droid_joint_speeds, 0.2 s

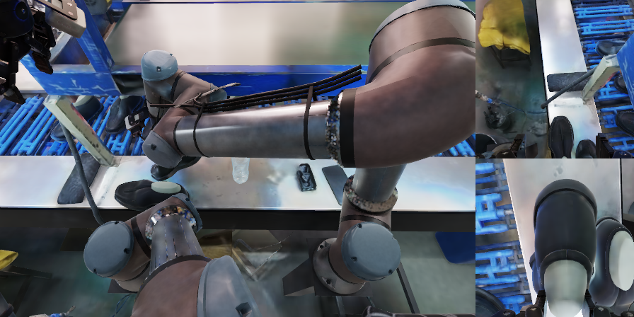R joints -20 -105 -100 -52 93 -11, 329 242 190, 3 23 -97, -99 14 0, 38. L joints -57 -51 -93 -111 106 134, 207 363 525, 5 37 -93, 99 -14 0, 74. Camera -117 -3 774, 56 1 -83, 1 -100 -1

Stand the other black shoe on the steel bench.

[-0.02, 0.03, -0.11, 0.02, -0.01, -0.07, 1.00, 0.00, 0.00, 0.00, 0.00, 0.00, 0.00, 0.16]
